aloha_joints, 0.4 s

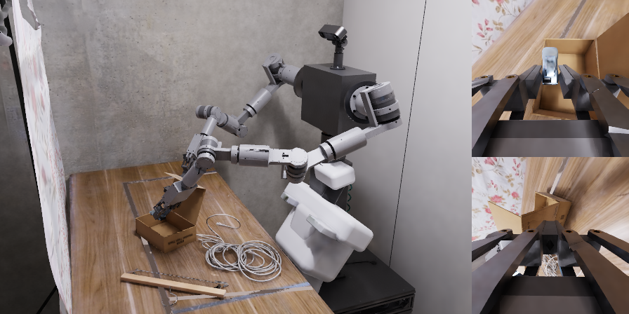R joints 146 -91 -100 -70 23 72 85, 644 4 166, 57 48 -66, -52 -42 -75, 0. L joints 19 78 -50 -30 -73 57 44, 775 180 122, 36 -55 -75, -88 -48 -7, 27. Camera 1024 1677 891, -32 -88 -34, -94 34 0
[0.325, 1.354, -0.881, -0.532, -1.272, 0.988, 0.769, 0.36, 2.547, -1.585, -1.740, -1.222, 0.394, 1.264, 1.488, 0.00]

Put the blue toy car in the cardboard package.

[0.407, 1.425, -0.886, -0.468, -1.261, 0.872, 0.825, 0.18, 2.546, -1.598, -1.728, -1.223, 0.377, 1.273, 1.474, 0.00]
